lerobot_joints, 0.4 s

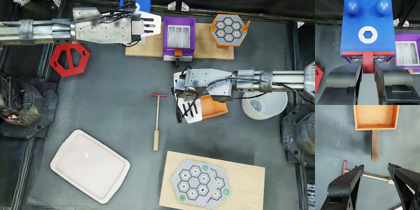R joints -5 19 5 0 65 156, 33 -34 69, 0 1 -100, -94 -34 0, 37. L joints 13 1 6 40 77 -88, 217 127 231, 64 4 -77, 6 -100 0, 12. Camera -225 24 916, 29 2 -96, 10 -99 1
{"right_j1.pos": -5.1, "right_j2.pos": 18.9, "right_j3.pos": 4.6, "right_j4.pos": -0.3, "right_j5.pos": 64.8, "right_j6.pos": 155.8, "right_grip.pos": 57, "left_j1.pos": 13.4, "left_j2.pos": 1.3, "left_j3.pos": 6.3, "left_j4.pos": 40.1, "left_j5.pos": 77.3, "left_j6.pos": -87.9, "left_grip.pos": 19}

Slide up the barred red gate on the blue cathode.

{"right_j1.pos": -5.1, "right_j2.pos": 18.9, "right_j3.pos": 4.6, "right_j4.pos": -0.3, "right_j5.pos": 64.8, "right_j6.pos": 155.8, "right_grip.pos": 58, "left_j1.pos": 13.4, "left_j2.pos": 0.6, "left_j3.pos": -1.5, "left_j4.pos": 39.1, "left_j5.pos": 84.0, "left_j6.pos": -82.4, "left_grip.pos": 6}
